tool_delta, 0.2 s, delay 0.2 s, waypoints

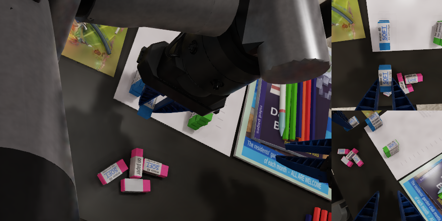R 534 578 181, -43 88 22, 73 20 65, 30. L 327 623 237, 0 100 -1, 95 0 -33, 17. Camera 708, 47 83 31, 87 -49 0

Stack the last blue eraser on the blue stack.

R509443573512499450497 L557499476499501499494
